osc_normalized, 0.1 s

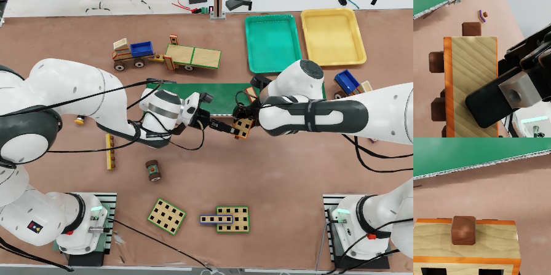R 315 -94 169, -4 40 -92, -22 -90 -38, 64. L 290 -62 151, -21 -90 -37, -45 -25 86, 44. Camera -22 4 1024, 31 4 -95, 1 -100 -4

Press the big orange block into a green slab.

[0.000, 0.000, 0.000, 0.000, 0.000, 0.000, 0.46, 0.000, 0.000, 0.000, 0.000, 0.000, 0.000, 0.91]
